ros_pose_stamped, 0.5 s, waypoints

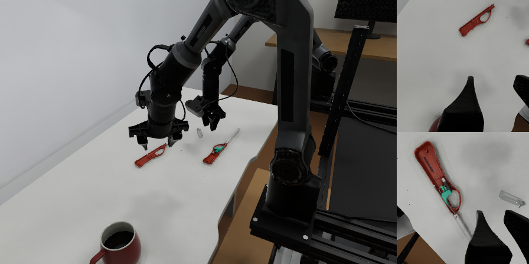R 323 -89 70, 0 2 -100, 88 -48 -1, 35. L 341 227 183, 32 -29 -90, -75 -66 -5, 58. Camera -15 738 611, 35 -76 -54, -91 -42 0
right_pose: {position: {x: 0.3234, y: -0.0890, z: 0.0697}, orientation: {x: -0.861, y: -0.509, z: -0.002, w: 0.008}}
right_gripper: {position: 0.0345}
left_pose: {position: {x: 0.3409, y: 0.2266, z: 0.1829}, orientation: {x: 0.887, y: -0.406, z: 0.209, w: 0.068}}
left_gripper: {position: 0.0583}

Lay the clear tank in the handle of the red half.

right_pose: {position: {x: 0.3549, y: -0.1129, z: 0.0717}, orientation: {x: -0.650, y: -0.760, z: 0.001, w: -0.003}}
right_gripper: {position: 0.0334}
left_pose: {position: {x: 0.4163, y: 0.1500, z: 0.1116}, orientation: {x: 0.749, y: -0.626, z: 0.158, w: 0.151}}
left_gripper: {position: 0.0577}
